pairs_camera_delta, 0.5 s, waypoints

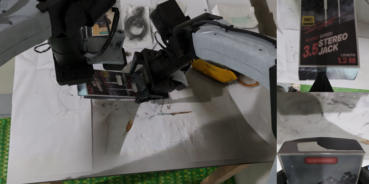R -3 -13 721, -59 45 67, 23 89 -39, 70. L -127 -35 616, -5 37 93, 21 91 -35, 0. Camera 713, 5 -39 -92

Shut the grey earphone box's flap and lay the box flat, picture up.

R: position x=+0 y=+0 z=+0 grip=-4 | L: position x=-17 y=+1 z=-5 rotation rx=-0.6 ry=-0.1 rz=+1.0
